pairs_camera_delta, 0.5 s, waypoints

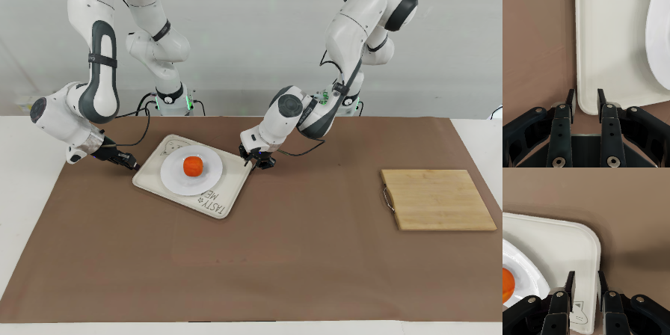R -421 -4 1018, 39 43 81, -88 -10 47, 27. L -3 -9 1031, -31 45 84, -87 -49 -6, 27. Camera 887, 1 -58 -81

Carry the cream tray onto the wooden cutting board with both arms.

R: position x=-3 y=-1 z=+2 rotation rx=+0.2 ry=-0.4 rz=+1.1 grip=+1 | L: position x=-2 y=+1 z=+0 rotation rx=+0.2 ry=-0.1 rz=+0.0 grip=+1
